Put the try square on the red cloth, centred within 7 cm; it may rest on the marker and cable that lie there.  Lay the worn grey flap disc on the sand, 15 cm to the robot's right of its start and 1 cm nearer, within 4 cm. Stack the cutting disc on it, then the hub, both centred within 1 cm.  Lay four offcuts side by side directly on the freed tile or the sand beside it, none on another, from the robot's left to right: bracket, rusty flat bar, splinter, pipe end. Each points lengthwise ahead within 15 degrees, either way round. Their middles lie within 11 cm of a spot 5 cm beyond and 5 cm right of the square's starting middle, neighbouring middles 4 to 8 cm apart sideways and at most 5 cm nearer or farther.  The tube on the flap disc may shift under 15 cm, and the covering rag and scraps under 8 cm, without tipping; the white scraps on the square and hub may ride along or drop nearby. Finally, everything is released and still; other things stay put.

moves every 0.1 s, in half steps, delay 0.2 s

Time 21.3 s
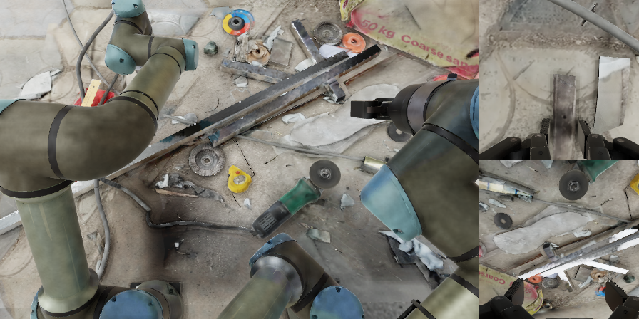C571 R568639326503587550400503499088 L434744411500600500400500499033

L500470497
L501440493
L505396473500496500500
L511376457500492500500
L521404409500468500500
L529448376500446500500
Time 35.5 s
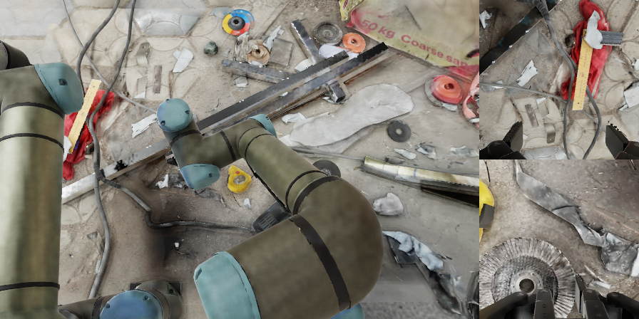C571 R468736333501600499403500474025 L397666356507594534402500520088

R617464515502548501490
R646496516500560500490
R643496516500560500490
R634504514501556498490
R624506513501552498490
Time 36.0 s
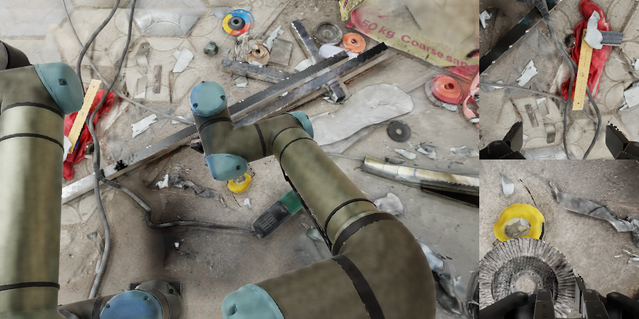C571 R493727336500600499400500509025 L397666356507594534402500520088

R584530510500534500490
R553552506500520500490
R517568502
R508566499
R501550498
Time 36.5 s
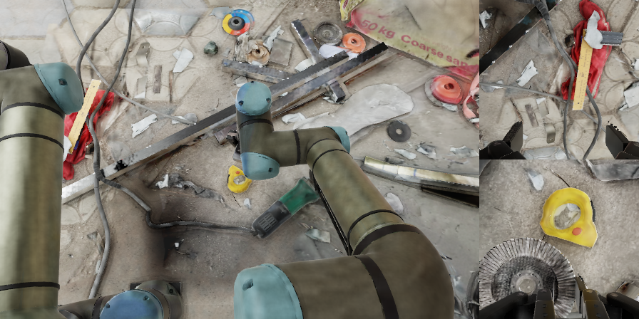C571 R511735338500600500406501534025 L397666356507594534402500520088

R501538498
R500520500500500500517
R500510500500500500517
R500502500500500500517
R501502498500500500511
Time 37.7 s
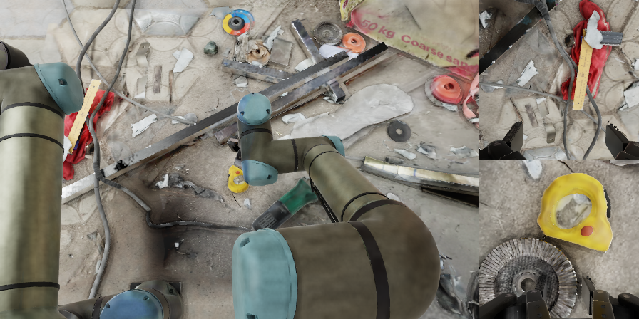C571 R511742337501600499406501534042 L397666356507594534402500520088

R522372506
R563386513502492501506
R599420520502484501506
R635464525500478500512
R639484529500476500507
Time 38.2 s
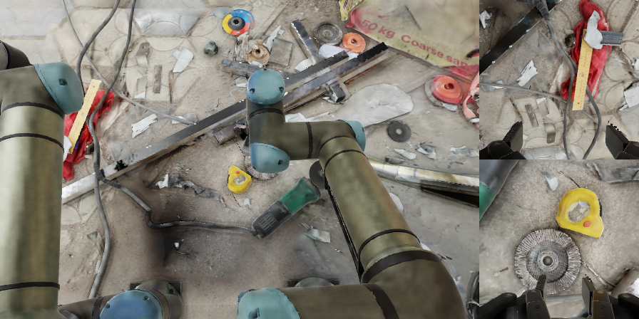C571 R522720339500600500405500530047 L397666356507594534402500520088

R646500527500476500513
R645502529500476500507
R645502529500478500513
R645500529500478500506
R645500529500478500513
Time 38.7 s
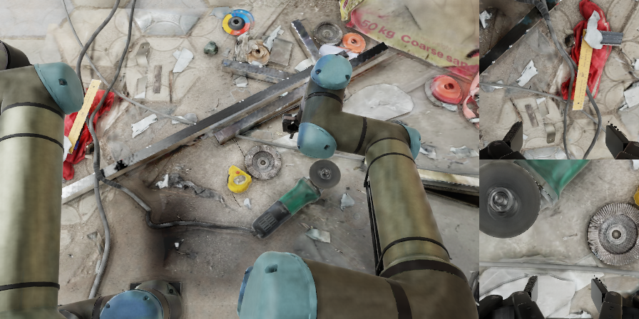C571 R554718346500600499401500511061 L397666356507594534402500520088

R645500529500476500506
R645502529500476500513
R646502527502476501506
R635502525502478501512
R625502524500480500505
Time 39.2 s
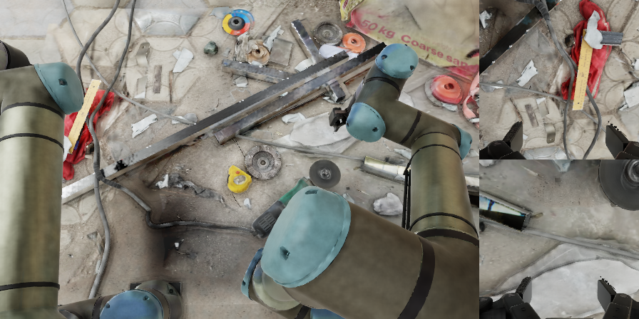C571 R588719352500600500400500493081 L397666356507594534402500520088

R592502520500486500508
R570502514500490500500
R533500505
R514498502
hold
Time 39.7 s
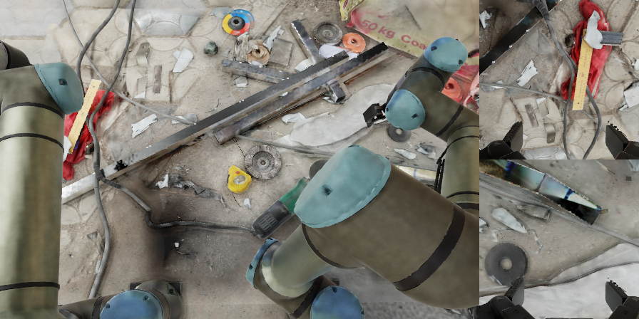C571 R608719356500600500402500482087 L397666356507594534402500520088

hold
R522502506
R543508509
R580524515
R597538516
R592554517
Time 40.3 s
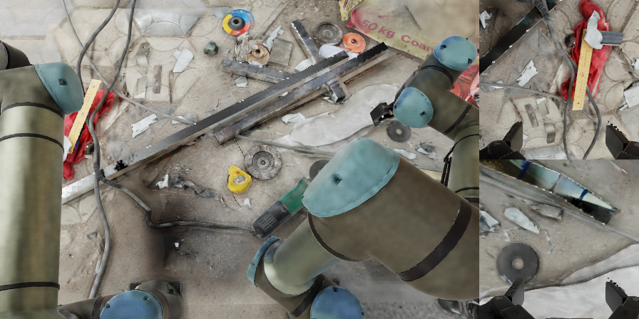C571 R615721357500600500402500482087 L397666356507594534402500520088

R572566512
R546560508
R534546506
R516522503
R507510501
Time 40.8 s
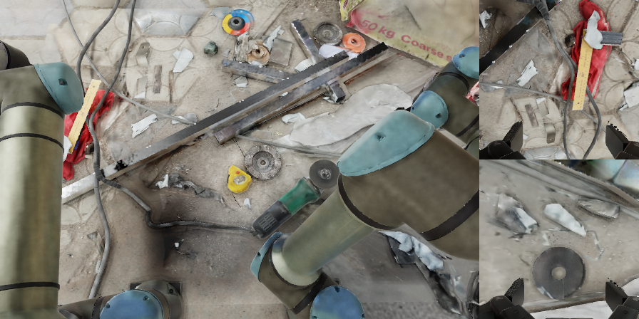C571 R630733360500600500402500482087 L397666356507594534402500520088

hold
hold
R498518499500500497500
R497536497
R495546496
R496542499
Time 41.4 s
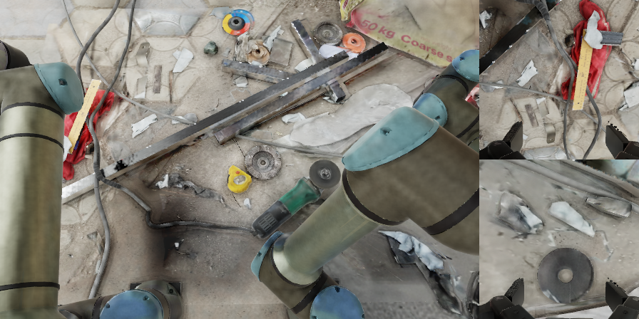C571 R631736360501600500402501482087 L397666356507594534402500520088

R497532500
R497528500
R497516500
R497508500
hold
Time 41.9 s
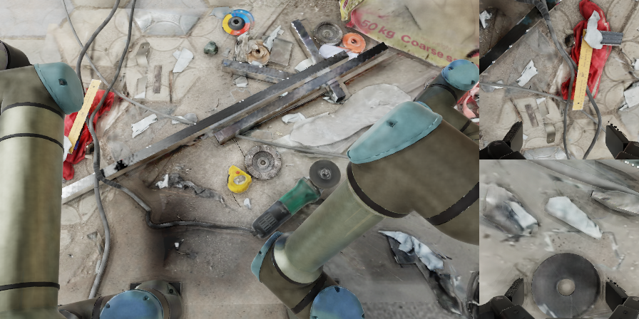C571 R631743360501600500402501482087 L397666356507594534402500520088

hold
hold
hold
R498502499
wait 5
R500502500501500498485
R500502500501500498485
R500500500501500498485
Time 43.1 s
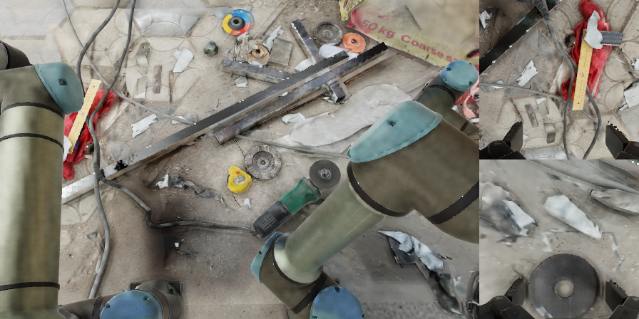C571 R630744360501600500402501482087 L397666356507594534402500520088

hold
R500500500
hold
hold
R500498500
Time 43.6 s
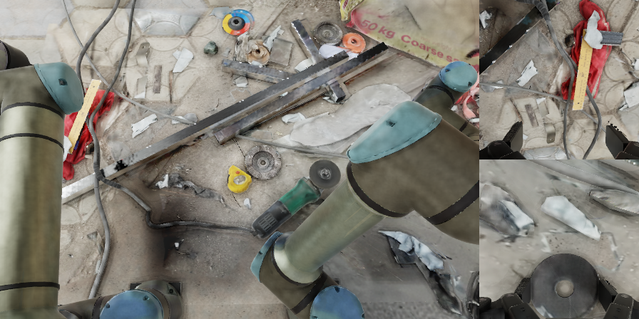C571 R630744360502600501402502482075 L397666356507594534402500520088

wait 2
R500492500
R500486500
R497464500
R497446500
R492408501
R487384497
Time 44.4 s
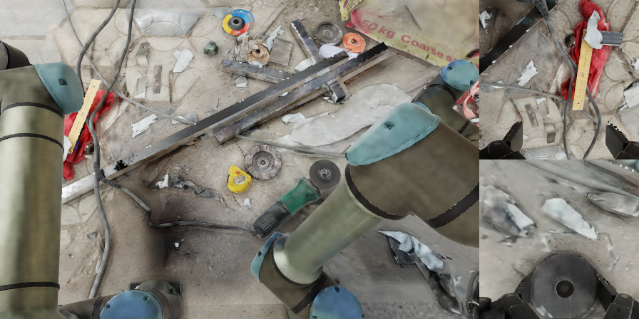C571 R630739359502600500402502482075 L397666356507594534402500520088

R450386491500500500460
R415406481500500500460
R378450473500500500460
R366476468
R357498465
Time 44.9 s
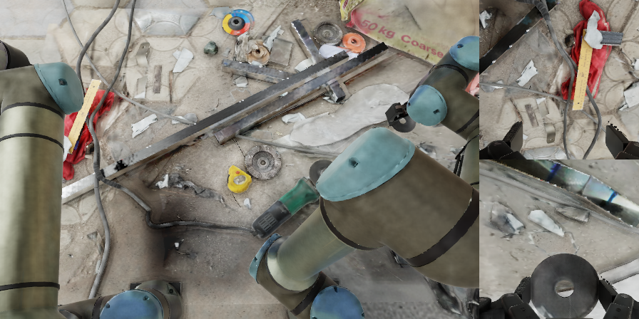C571 R616717356502600500402502482075 L397666356507594534402500520088

R358498468
R358498468
R358498468499500502490
R359498467
R357500465
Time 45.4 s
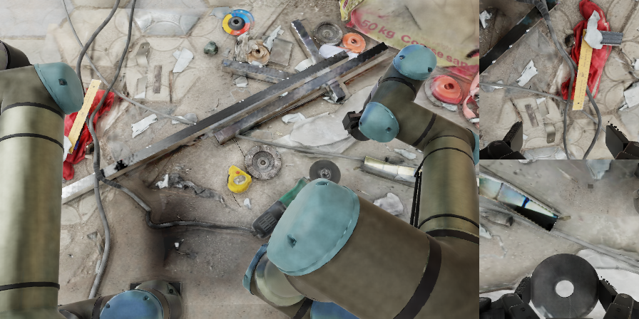C571 R584717349501600500402501482075 L397666356507594534402500520088

R357500465
R358498468
R358498468
R356498467
R362516466
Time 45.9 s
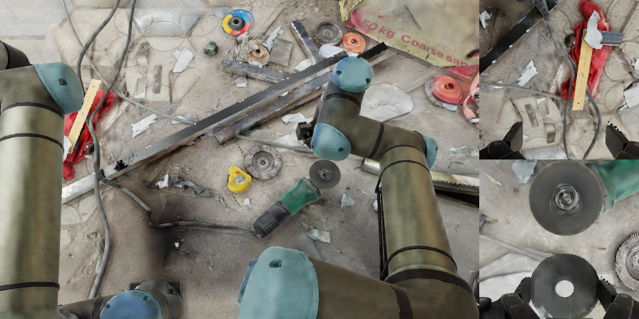C571 R551717341501600500402501482075 L397666356507594534402500520088

R369532467
R399558475
R427572484
R458568490
R468554494
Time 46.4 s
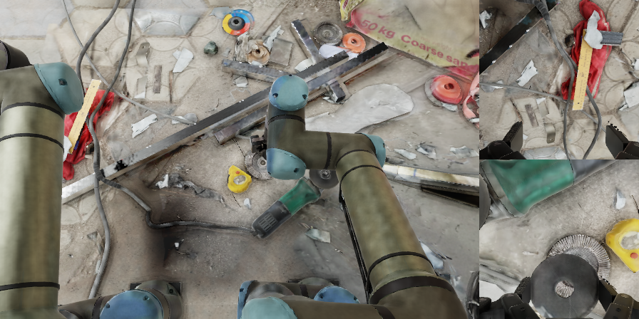C571 R525726335501600500402501482075 L397666356507594534402500520088

R486528495
R493514499
hold
hold
hold
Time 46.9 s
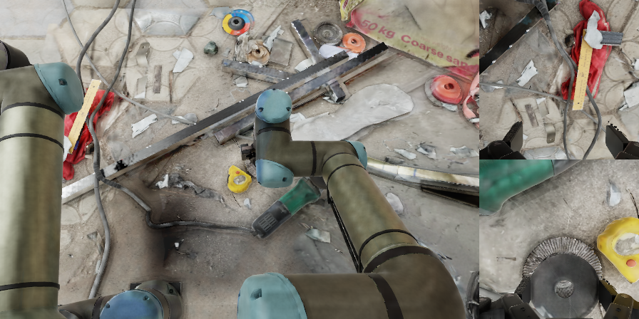C571 R521732334501600500402501482075 L397666356507594534402500520088

R500516503
R500532503
R500542500
R500540500
R500532500
R500528500
R500516497500500503514
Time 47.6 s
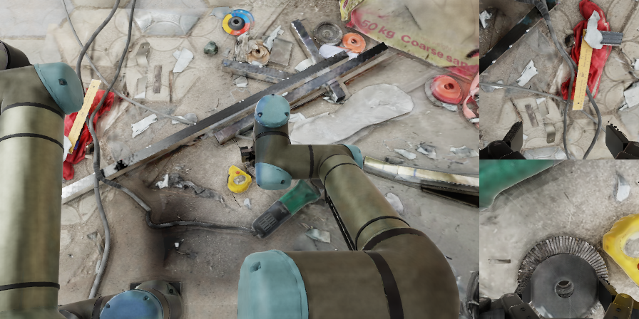C571 R521740334501600500402501482075 L397666356507594534402500520088

R500508497500500503513
R500502500499500502513
R500500500500500500509
hold
hold
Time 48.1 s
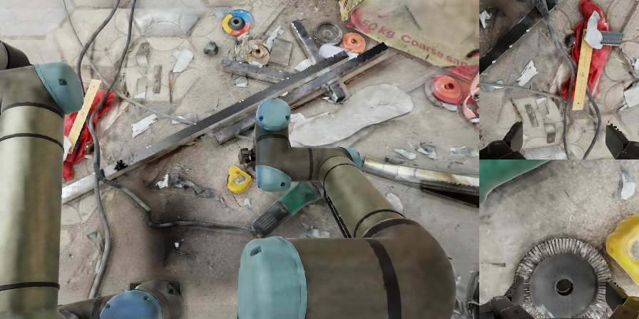C571 R521742334500600500402500482087 L397666356507594534402500520088

hold
hold
R500470506
R501442508
R499400523
R499382531
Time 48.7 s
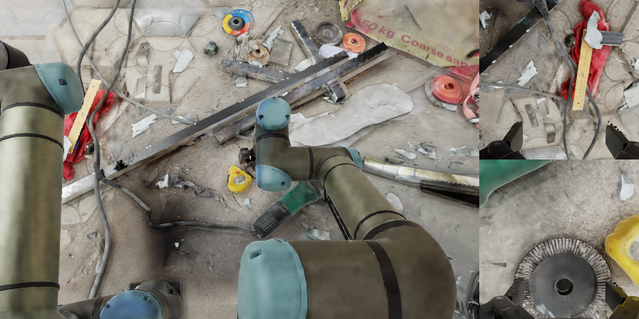C571 R521737335500600500402500482087 L397666356507594534402500520088

R498400578501488498495
R497438612500478500495
R498480642500470500490
R497494643500472500495
R497502646500472500490
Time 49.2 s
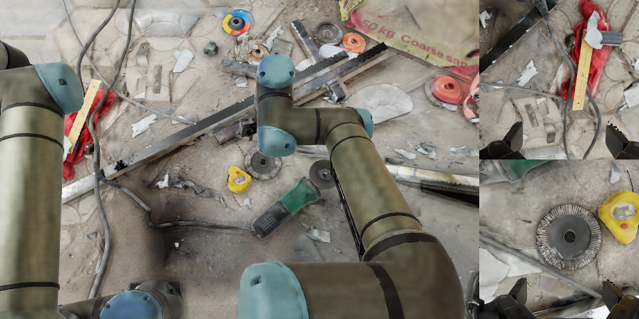C571 R521719353500600500404500472082 L397666356507594534402500520088

R497502646498472499494
R497504646498472499489
R495504645500472500494
R495504645500472500490
R495504645500472500500
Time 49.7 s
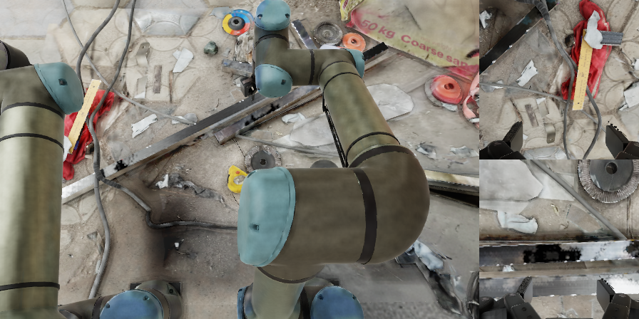C571 R520719387500600500413501451066 L397666356507594534402500520088

R497506646498472499490
R495506645500472500494
R495514634500478500492
R497522622500484500500
R496530590497492500500
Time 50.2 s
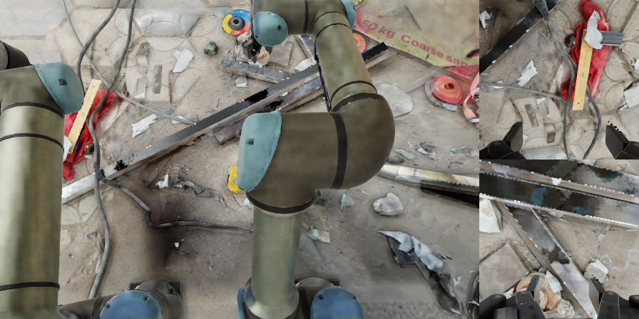C571 R520719420500600501425501434056 L397666356507594534402500520088

R497528564
R498522527
R498512511
R498506499
R497504500
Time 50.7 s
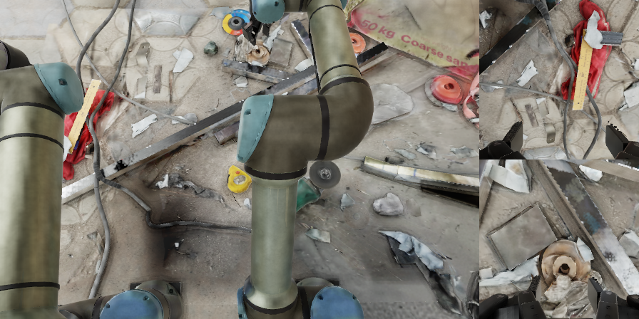C571 R520723434500600500427500431054 L397666356507594534402500520088

R497504500
R498504499
R498504499
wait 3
R500530497
R501558496
R500576494
R500570497
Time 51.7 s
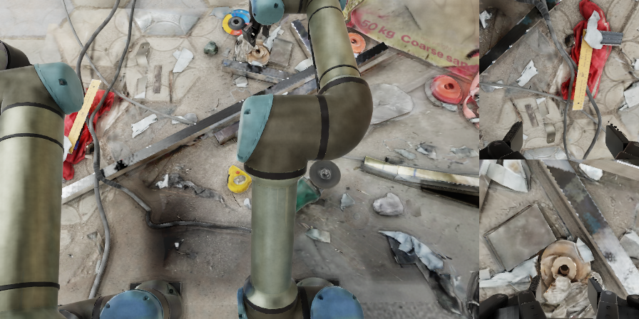C571 R519728433500600500427500431054 L397666356507594534402500520088

R501554498
R501542498
R501520498
R500510500
R502500501500500500460
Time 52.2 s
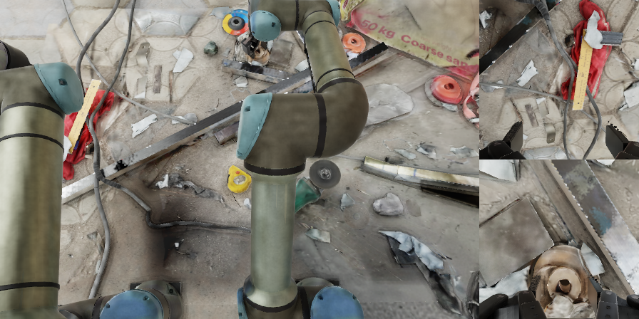C571 R519740433500600500427500431054 L397666356507594534402500520088

R502500501500500500460
R500498500500500500460
R500498500500500500460
R500498500500500500460
R500498500500500500460
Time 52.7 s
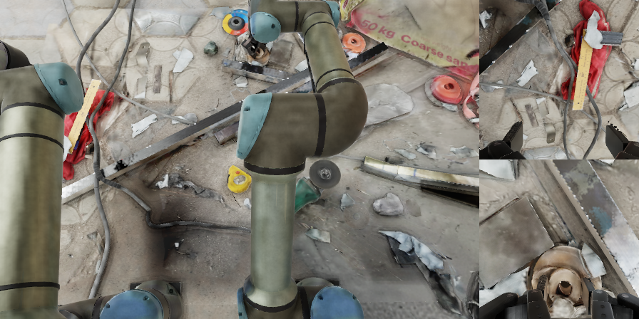C571 R519740433500600500427500431040 L397666356507594534402500520088

R500484500
R500470500
R517462499
R531462501
R551468497
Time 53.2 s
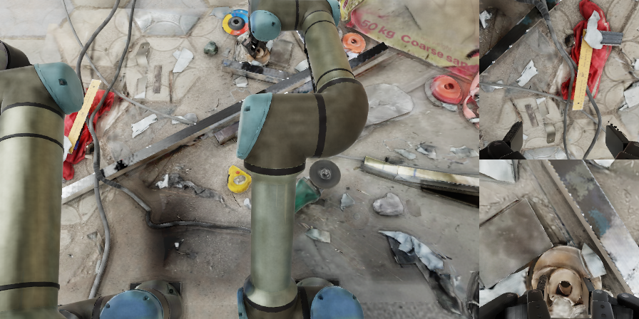C571 R520737432500600499427499431040 L397666356507594534402500520088

R559472493
R549450493496500499490
R534430495490500499490
R512410481486500498490
R505412461484500500490
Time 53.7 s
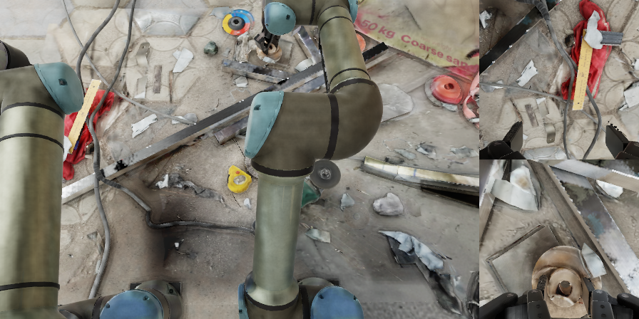C571 R530728431500600496427498431040 L397666356507594534402500520088

R493442420489500501490
R488462396
R486488371
R487490372
R486494371
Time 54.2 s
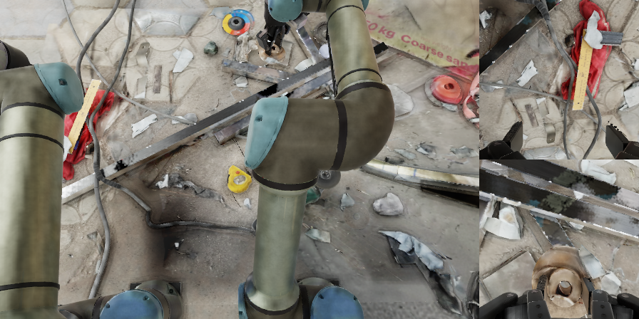C571 R529717413500599488427492432040 L397666356507594534402500520088

R485494372
R486494371
R487494372
R486496371
R485496372
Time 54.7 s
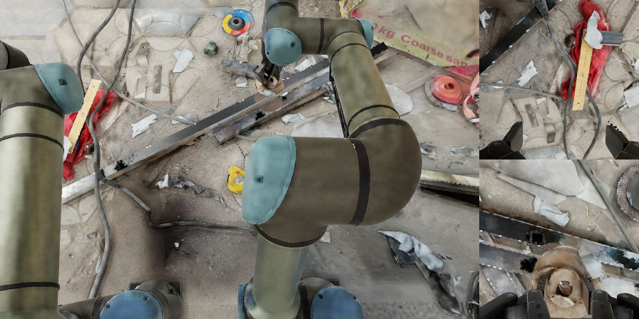C571 R526717383500599489427492432040 L397666356507594534402500520088

R486496371
R487494372
R488498377
R487500385
R489516403503500500490
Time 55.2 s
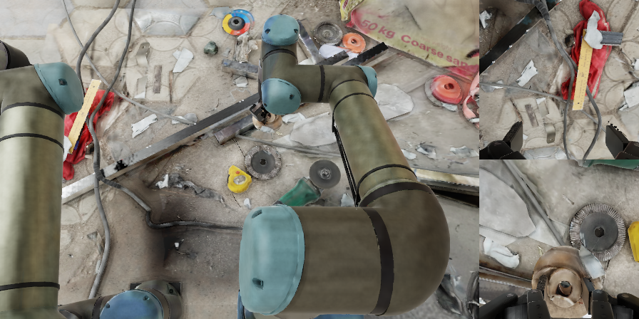C571 R523716354500599489427492432040 L397666356507594534402500520088

R492526416506500500490
R496544441508500499490
R499550456508500499490
R501548474506500500490
R502538480506500500490
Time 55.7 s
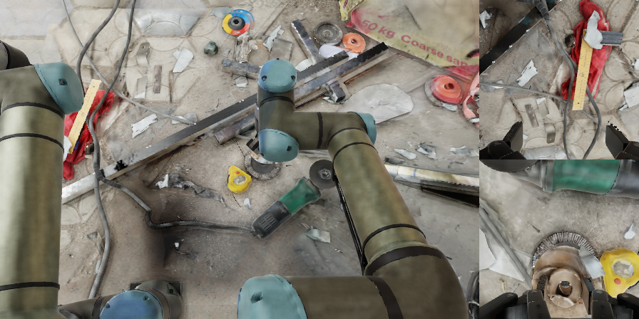C571 R521724336500600493427495431040 L397666356507594534402500520088

R501520490
R501508496
hold
hold
R502512504506500500490
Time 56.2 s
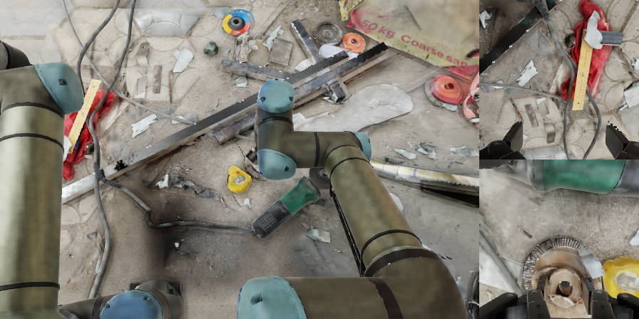C571 R521729334500600495428496431040 L397666356507594534402500520088

R503526505508500499490
R503534503508500499490
R502528501
R500524500
R500522500
R501516498502500501516
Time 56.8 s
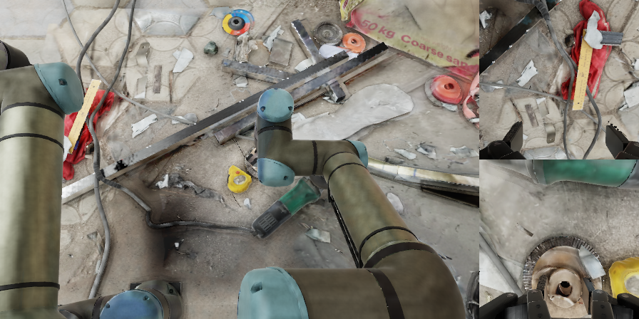C571 R521734334500600499428500431040 L397666356507594534402500520088

R501508498503500500516
R500502500502500501516
R500500500500500500511
hold
hold
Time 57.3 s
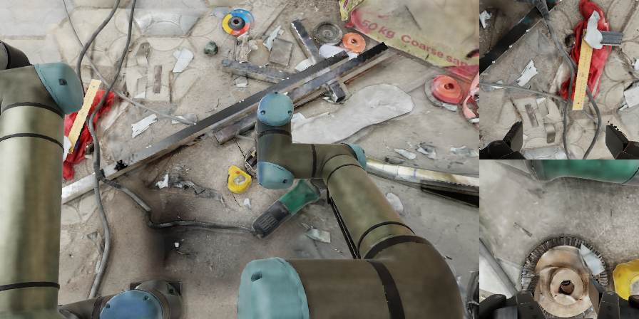C571 R521736334500600500428500431056 L397666356507594534402500520088

hold
R504470501
R508442499
R534404503498506499500
R557392502497510500500
R601420506493524499500
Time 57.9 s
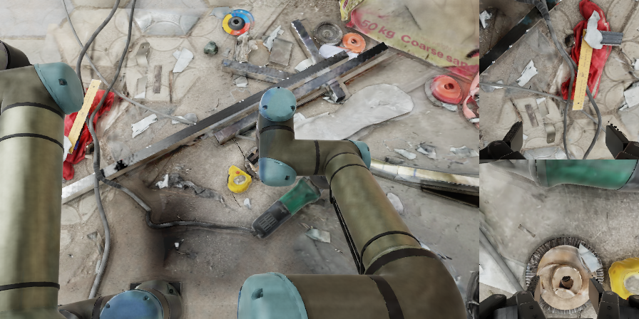C571 R523728334500600499427500431056 L397666356507594534402500520088

R628462506489534501500
R649496506486542501500
R652498506486542501500
R651500504486542501506
R649500506486542501506
